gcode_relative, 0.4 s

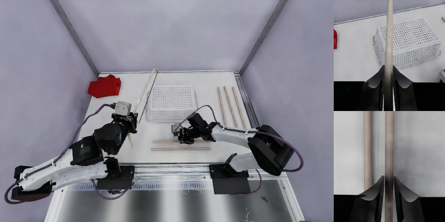R 167 -57 39, -1 70 -71, 100 1 -1, 14. L 195 159 317, 94 -29 -17, -29 -96 0, 10. Camera -114 14 860, 51 1 -86, -1 -100 -2

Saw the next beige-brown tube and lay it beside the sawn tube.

T1 G91 G1 X-0.4 Y0.0 Z-14.2 A0.0 B0.0 C0.0 S0.0
T2 G91 G1 X0.0 Y0.0 Z0.0 A0.0 B0.0 C0.0 S0.0
